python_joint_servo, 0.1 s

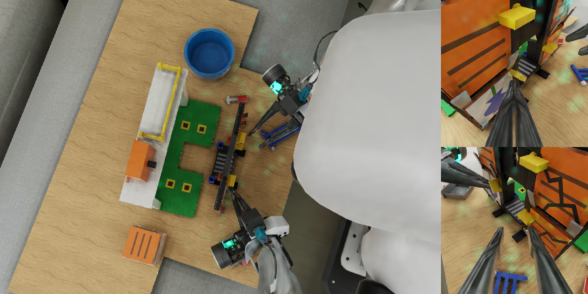R joints -25 -49 74 -4 33 -3 -19, 197 -66 81, 51 81 -29, 85 -53 2, 25. L joints -14 36 -61 -2 -28 12 -13, 207 45 75, 70 -67 -26, -69 -72 0, 0. Camera 202 130 955, 6 -17 -98, -94 -34 0
right.servo_j([-0.441, -0.850, 1.294, -0.070, 0.579, -0.056, -0.334])
right.gripper.move(0.025)
left.servo_j([-0.246, 0.635, -1.070, -0.035, -0.481, 0.203, -0.230])
left.gripper.move(0.000)

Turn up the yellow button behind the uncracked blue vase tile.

right.servo_j([-0.442, -0.827, 1.292, -0.031, 0.582, -0.050, -0.355])
right.gripper.move(0.026)
left.servo_j([-0.244, 0.639, -1.069, -0.050, -0.480, 0.212, -0.222])
